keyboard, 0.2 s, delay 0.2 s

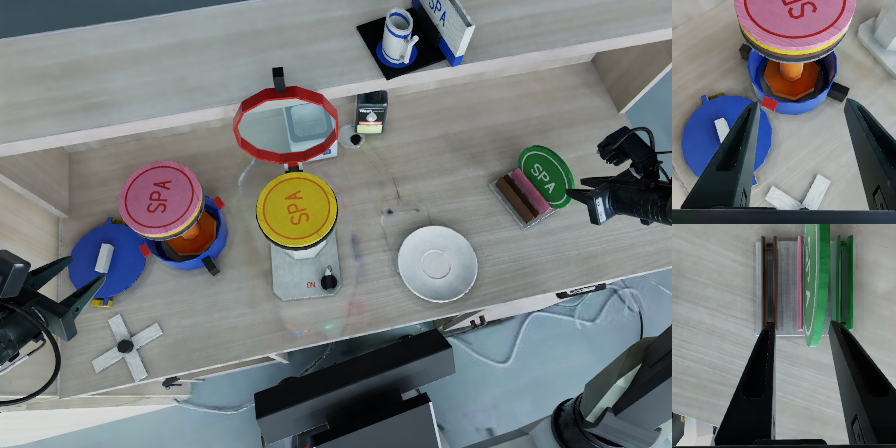R 403 648 314, -33 77 55, 87 1 50, 30. L -345 569 149, 38 50 78, 90 1 -44, 50. Camera 792, 0 93 36, 100 0 0

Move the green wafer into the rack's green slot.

R> d2 f1 w1 l1 x1
